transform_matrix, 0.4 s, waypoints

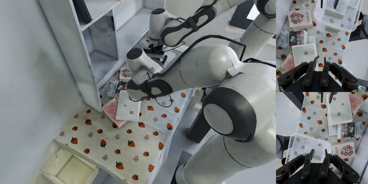R 423 -169 209, -5 7 -100, 97 26 -3, 46. L 396 41 192, -7 -20 -98, -96 -25 12, 30. Camera 153 578 989, 28 -53 -80, -89 -46 0
right matrix: -0.253 0.966 -0.048 0.423 0.964 0.256 0.072 -0.169 0.082 -0.028 -0.996 0.209; gripper: 0.046
left matrix: 0.271 -0.960 -0.068 0.396 -0.946 -0.253 -0.203 0.041 0.177 0.119 -0.977 0.192; gripper: 0.030

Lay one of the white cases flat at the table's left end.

right matrix: -0.362 0.932 -0.016 0.482 0.932 0.362 0.025 -0.054 0.029 -0.006 -1.000 0.195; gripper: 0.067
left matrix: 0.380 -0.918 -0.109 0.396 -0.906 -0.346 -0.243 0.176 0.186 0.192 -0.964 0.188; gripper: 0.003
